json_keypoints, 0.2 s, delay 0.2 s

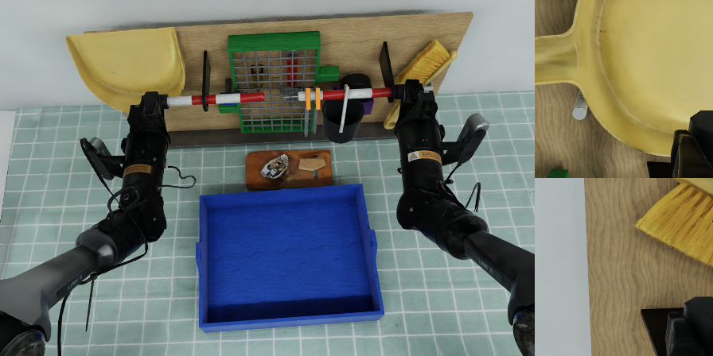R 471 -221 239, 99 -5 -9, -9 0 -100, 24. L 461 203 240, 100 2 -9, 9 0 100, 24. Camera 12 -9 858, 45 3 -89, 0 -100 -4
{"right": {"points": [351.6, -215.7, 250.0, 473.0, -221.2, 260.7, 468.9, -221.3, 216.9]}, "left": {"points": [341.1, 200.7, 251.3, 462.6, 203.2, 261.8, 458.6, 203.3, 218.3]}}

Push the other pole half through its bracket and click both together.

{"right": {"points": [351.6, -215.8, 250.1, 471.9, -221.2, 248.7, 470.0, -221.3, 228.8]}, "left": {"points": [341.6, 181.4, 252.2, 462.0, 184.0, 251.7, 460.2, 184.3, 231.3]}}
